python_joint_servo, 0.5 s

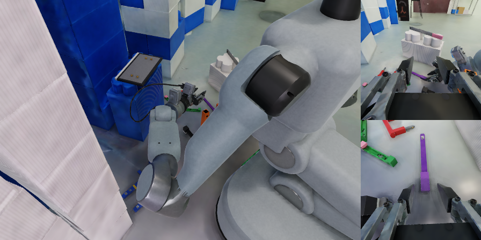R joints -72 67 -6 85 46 -7 41, 403 -220 32, 66 -17 -73, -25 -97 0, 45. L joints 51 -49 14 -93 -32 -3 38, 399 -45 297, 24 -94 -24, -96 -26 6, 43. Camera -143 566 1000, 50 -44 -75, -66 -75 0
right.servo_j([-1.256, 1.171, -0.096, 1.476, 0.803, -0.130, 0.724])
right.gripper.move(0.045)
left.servo_j([0.896, -0.853, 0.246, -1.617, -0.553, -0.061, 0.670])
left.gripper.move(0.043)

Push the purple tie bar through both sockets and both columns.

right.servo_j([-1.218, 1.190, -0.097, 1.405, 0.803, -0.116, 0.691])
right.gripper.move(0.046)
left.gripper.move(0.044)
